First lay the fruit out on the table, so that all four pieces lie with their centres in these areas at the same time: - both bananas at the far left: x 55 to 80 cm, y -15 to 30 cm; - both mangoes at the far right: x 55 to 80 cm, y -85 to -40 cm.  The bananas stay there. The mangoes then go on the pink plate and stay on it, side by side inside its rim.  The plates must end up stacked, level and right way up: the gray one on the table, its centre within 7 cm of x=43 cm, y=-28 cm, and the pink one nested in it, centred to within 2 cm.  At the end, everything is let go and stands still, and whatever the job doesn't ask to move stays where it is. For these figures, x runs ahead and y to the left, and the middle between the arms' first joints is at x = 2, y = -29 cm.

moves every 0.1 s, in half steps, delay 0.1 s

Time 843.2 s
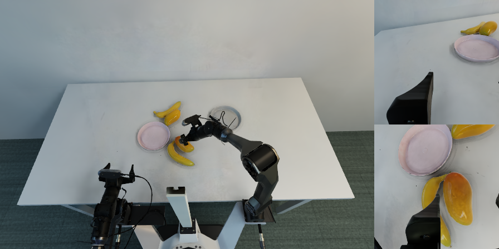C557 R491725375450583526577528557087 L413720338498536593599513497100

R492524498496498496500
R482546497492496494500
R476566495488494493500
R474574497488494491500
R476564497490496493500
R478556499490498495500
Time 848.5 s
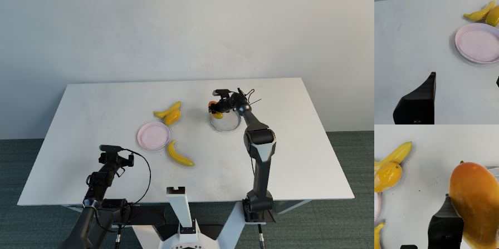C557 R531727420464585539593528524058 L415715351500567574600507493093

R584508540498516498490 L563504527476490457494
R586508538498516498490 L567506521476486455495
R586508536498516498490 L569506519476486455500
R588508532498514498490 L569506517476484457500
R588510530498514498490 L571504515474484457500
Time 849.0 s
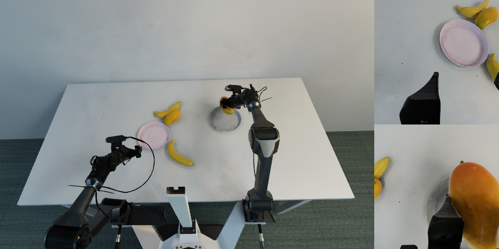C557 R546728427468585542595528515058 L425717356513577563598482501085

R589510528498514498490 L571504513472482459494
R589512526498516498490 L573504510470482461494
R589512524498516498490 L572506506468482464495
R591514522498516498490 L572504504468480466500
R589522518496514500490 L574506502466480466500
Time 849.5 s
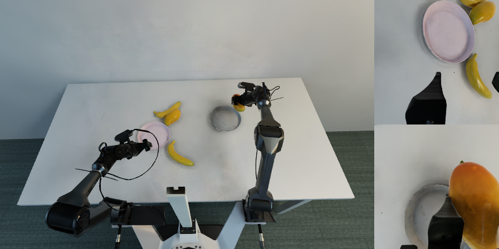C557 R564729433473585544596528505058 L438719359527583549589459520079

R589530516496514500490 L574504500464480468500
R569546511492510500490 L574504498462480470494
R550560508490508500490 L574504494463480472494
R526558505490504500490 L574506492461478474495
R512550501492502500490 L574506490461478476500
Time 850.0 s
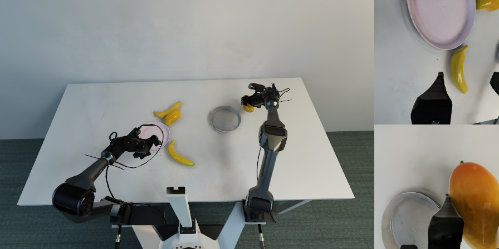C557 R579735436476587544596529496058 L452721359538586534575449543072

R508530502 L576508488459478480491
R506514502 L575512486457480482491
R506504504500502500518 L569516485457482486500
R506502504500502500518 L559518485461484490500
R506502504500502498514 L551516485468486494500
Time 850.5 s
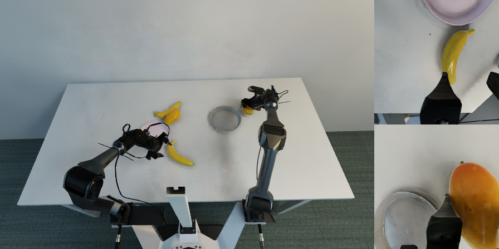C557 R580741435475588541595529495066 L467724357545588515559458569062

R506502504 L535508488480492495500
R506504502 L526510491486496497500
R504506502 L520514493488500499500
R504506500 L518516495488500501500
R502504500 L518514493490502500500
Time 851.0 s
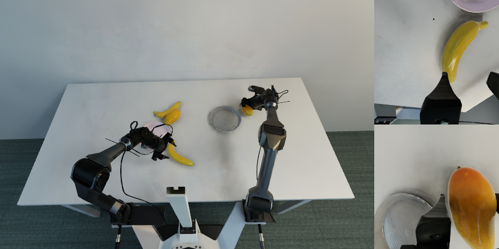C557 R580741436476588541596529494074 L471728357546589507554466577062

L518512493490502500500
L516512493490502500500
L516512493490500500500
L514508493492500500500
L512502493
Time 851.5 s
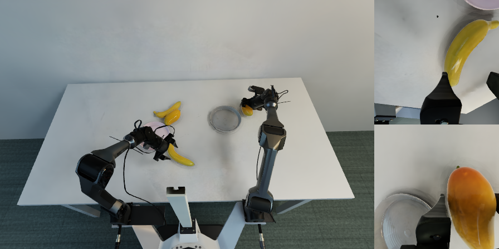C557 R581742436476588541596529494074 L473731357544590503554471579062

L510498496
L510496496
L510496494
L510498494
L506498496
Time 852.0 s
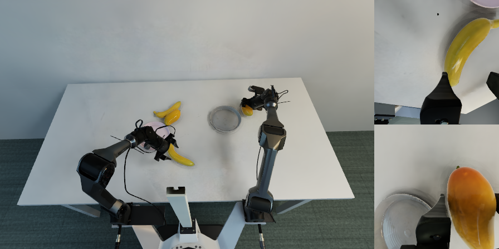C557 R581742436476588541596529494074 L474732356544590501554472580062

L504498498
hold
hold
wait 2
R508476496502500500500 L508518498496502500500
R515452489506502500500 L514534493490504502500
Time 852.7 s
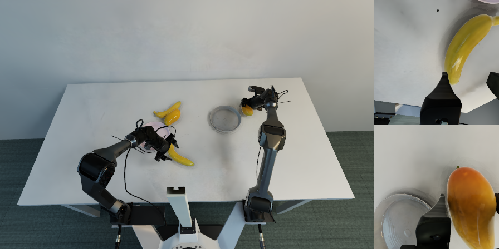C557 R581742436476588541596529494074 L474732356545590500554473580062

R519430485510504498500 L518548493486504507500
R521414485512506497500 L518554497486504507500
R499414488510508498500 L514550499488504507500
R479420489506512500500 L510544500490504506500
R449440490500516504500 L506528502494502504500
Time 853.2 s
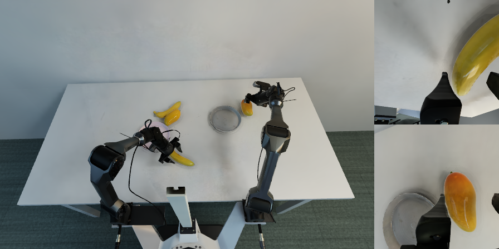C557 R584728434480586547596527492074 L478741355541591490557483580062

R427456492496516506500 L504516502
R410472492494516506500 L500506502500502500460
R408478493492516506500 L500502502500502500460
R412478492494518506500 L500500502502500500460
R414476492496518506500 L498500502500500500463
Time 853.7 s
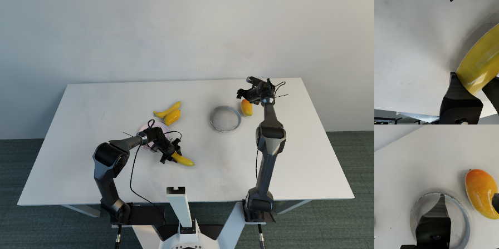C557 R570720433482587546593530479074 L478744355540591488558486581037

R415476490496518506500 L498500502500500500463
R415476490496520506500 L498500500502500500464
R419478488498520506500 L500486500504500498490
R425476488498518506500 L500472502508500496490
R449480490500510504500 L500472500508500496490
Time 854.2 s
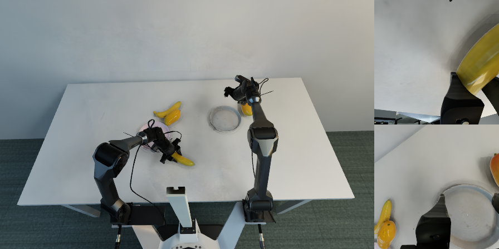C557 R553717432485588545588533465074 L479744355540591488558485580037

R472486493 L498464498510500496490
R490490496 L498460498512500495490
R496490496 L498460498512500493490
R496490496 L498472498508500496490
R496490496 L498478496506500498490
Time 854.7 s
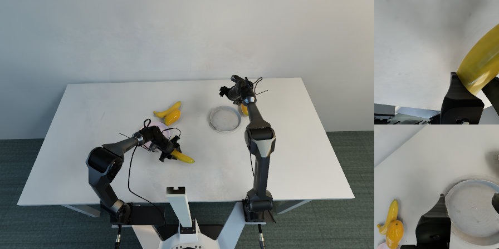C557 R548716431486588545586534462074 L479737356543590494557478579037

R496492496 L498478498506500498490
R496494498 L498478496506500498490
L498478496506502498490
L496480494506502498490
L496480494506502498490
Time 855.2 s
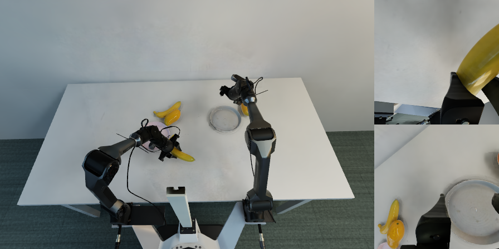C557 R548715431486588546586534462074 L479733356545589498556474578037

L496484494
L496490494
L498494494
L496496494
L496496494
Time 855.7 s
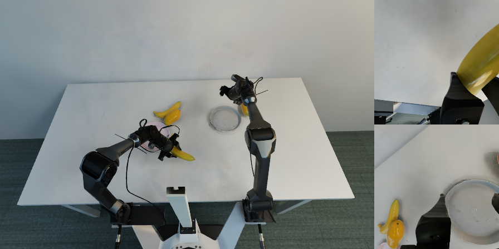C557 R548715431486588546586534462074 L479730356546589499556471578037

L498496496
L496498496
L498498496
L498500496
hold
hold
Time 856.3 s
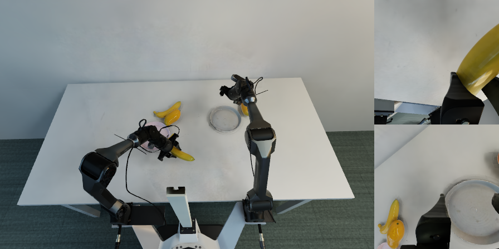C557 R548715431486588546586534462074 L479730355546589500556471577037

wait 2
L493496524504490498490
L484490549508482496490
L476488573508472496490
L470484590510466494490
L469486600510464494490
L465492600508464496490
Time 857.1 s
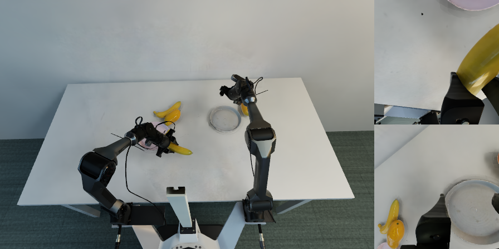C557 R548715431486588546586534462074 L475728363547588507547468582036

L463496596504464496490
L459496594502464496490
L455498592502466498490
L451500593502466498490
L446502589502466500490
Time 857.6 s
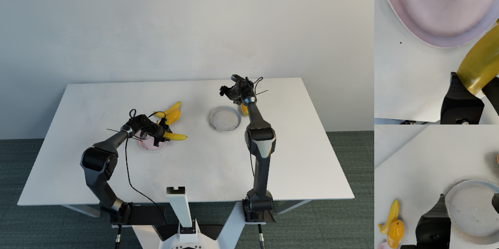C557 R548715431486588546586534462074 L467727380546587518527467590036

L444502587500466500490
L442502585500468500490
L438502583500468498490
L436504577498468498490
L436504573496468498490
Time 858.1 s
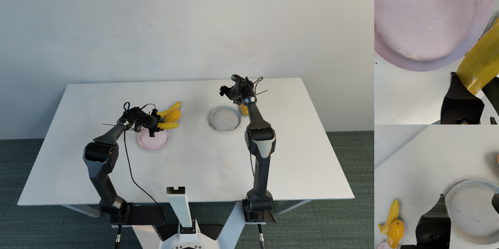C557 R548715431486588546586534462074 L457728396541587527507467594036

R474500497500504504500 L433504569496470498490
R448498495498508508500 L431506567496470498490
R426496494499510512500 L427506564496470498490
R416494492499512516500 L425506564494470498490
R416492492501512516500 L425508560494470498490
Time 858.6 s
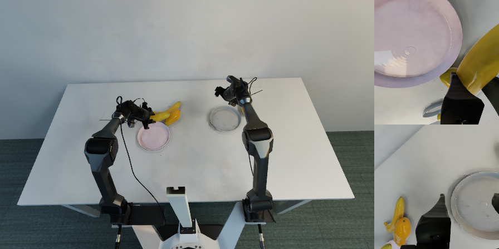C557 R540715429484588545584536459074 L444729409536587533487470594036

R416492492501512516500 L423508558494470498490
R417492488501512516500 L421510554492470498490
R417492486499514516500 L420510552492472498490
R417494482499514516500 L418514548488472499490
R417496482499514516500 L416516546486472499490
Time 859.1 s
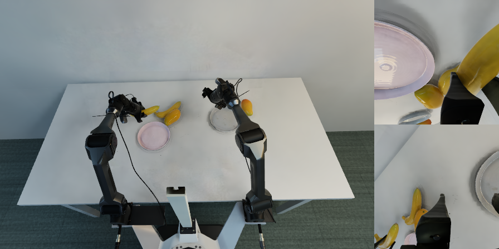C557 R524715427479587545577543452074 L431730419530589535471474592036

R419496480499512516500 L418526542484472499490
R419498478497512516500 L420534536482474497490
R421498474497512516500 L437550527482480497490
R421498472497514516500 L453562518482484497490
R420500470497512516500 L472556509486490499490
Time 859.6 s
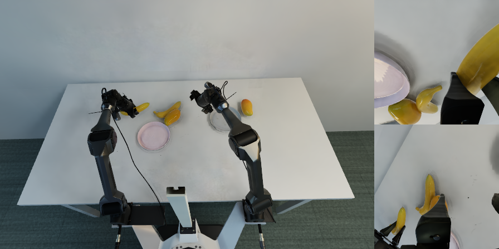C557 R504715421474586544567549444074 L416736427526592529455485588036

R422502470497512516500 L484546505490494498490
R424502468495512516500 L490526504
R426502466495512516500 L490510504
R451502478497510512500 L490504504
R457510484496508510500 L490500504502496500518
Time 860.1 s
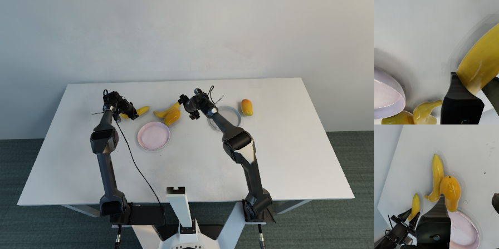C557 R488716413469585542558552438074 L414744427526594524453491588036

R461514490496506508500 L490500504502496500518
R462518494496506508500 L490500504502496500514
R470520495498506506500 L490500502
R474520503 L492500502
R483518511 L496500502
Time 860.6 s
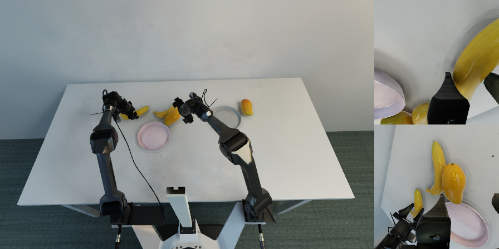C557 R481719410466584542553554434074 L414744427525594524452491587053

R487522513498502500500
R489520515
R491516512
R492518508
R492518508
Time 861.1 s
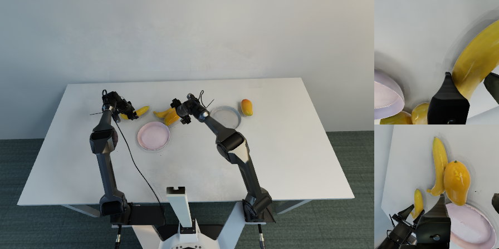C557 R478722411466584542552554434074 L413744427525594524452491587053

R492514508
R496508506
R496504504
R498502504
R498502504
R498502504
R498500504
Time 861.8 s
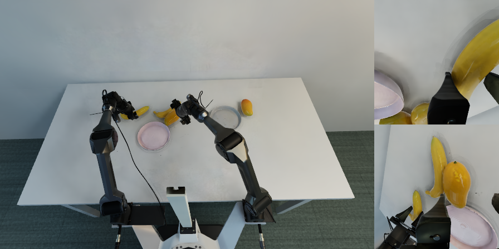C557 R478724412467585541552553433074 L413744428525594524452490587053

hold
hold
hold
hold
R492516508 L500476496502500500500
R487532517 L498452492506500502500
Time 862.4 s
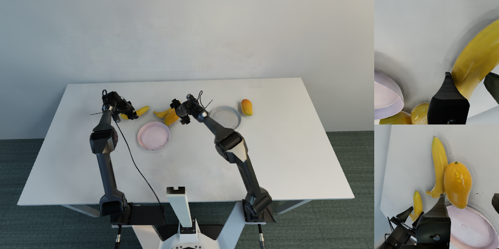C557 R477724413467585542552553433074 L413743428525594524452490587053

R481548523 L499430488510506504500
R477554527498502500500 L501416486514512507500
R473554529 L507428490517526511500
R473550529 L515444489517536515500
R479544523 L522460491515544519500
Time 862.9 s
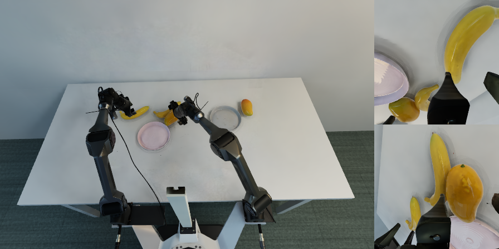C557 R473735418467585541551553433074 L413731427524592531458481589053

R485540517 L528470493515546521500
R493526510 L528474495515548521500
R496514504 L528474495515548521500
R498506500500500498460 L526474497515546521505
R500502498500500498460 L526472497515546521505
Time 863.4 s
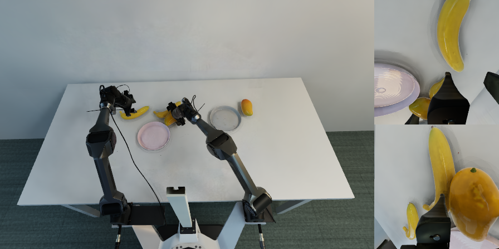C557 R471741421467585542551553432068 L417725426523591533488469594054

R500500498500500500460 L526472497515546521500
R500500498500500500460 L526472497517548523500
R500500498500498500460 L526470497517548523500
R500500498500498500460 L526470497517546523500
R500484498502498502490 L524472497517546523500
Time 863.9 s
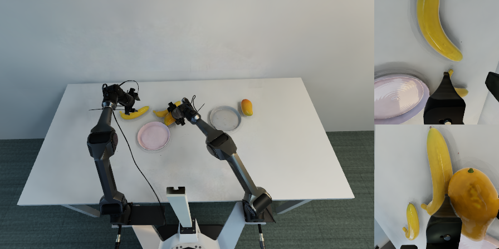C557 R471742422467585542551553433060 L422721426522591535521460589057

R500470498 L524472497517546523500
R500454498504500504490 L524472497515544521500
R498444498506500506490 L522476497513538519500
R498444498506500506490 L518478497511532515500
R500460500504500504490 L512480497509522512500
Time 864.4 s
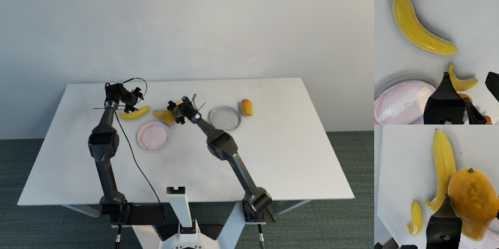C557 R471737421466584543551555434060 L426718426521590537549457576057

R500470500504500504490 L508482498506512508500
R500472498 L504484498504506504500
R500470498 L504486498504504504500
R498468500504500504490 L504490498504504504500
R500468500 L504490498502504502500
